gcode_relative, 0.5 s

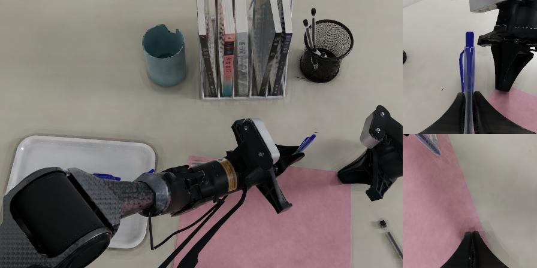R 291 -243 15, -4 69 -73, 80 -41 -43, 0. L 305 -139 79, 40 -84 -37, -91 -43 -2, 7. Camera 3 -4 853, 40 2 -92, 1 -100 -2

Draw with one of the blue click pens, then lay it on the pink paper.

T2 G91 G1 X-0.2 Y-0.6 Z13.9 A0.0 B0.0 C0.0 S0.0
